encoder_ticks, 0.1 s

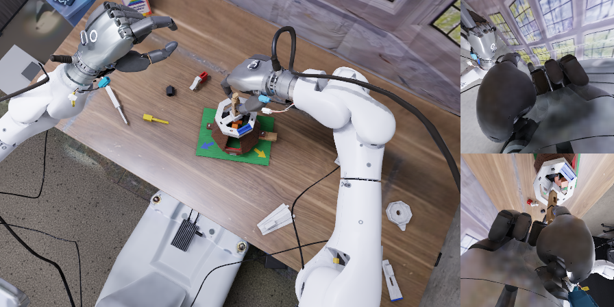R joints 16 -32 -62 -61 -4 54 53, 572 -10 289, -14 9 -99, -53 -85 -1, 14, tips -33 -154 234, -32 -176 236, -13 -152 139, 9 -147 136, 26 -157 126. L joints 52 52 9 -118 38 -10 26, 566 124 467, 74 -62 -26, 38 7 92, 23, tips -35 142 237, -34 174 236, -12 143 142, 9 141 144, 23 151 131. Camera 318 -134 956, 20 11 -97, 48 -88 0
2231,1679,1346,1351,2008,2664,2650,14,-33,-154,234,-32,-176,236,-13,-152,139,9,-147,136,26,-157,126,2636,2635,2149,704,2484,1933,2339,23,-35,142,237,-34,174,236,-12,143,142,9,141,144,23,151,131

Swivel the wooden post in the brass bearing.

2246,1698,1335,1392,2008,2692,2656,0,-33,-154,234,-32,-176,236,-13,-152,139,9,-147,136,26,-157,126,2636,2635,2149,704,2484,1933,2339,23,-35,142,237,-34,173,236,-12,144,142,9,141,144,23,151,131
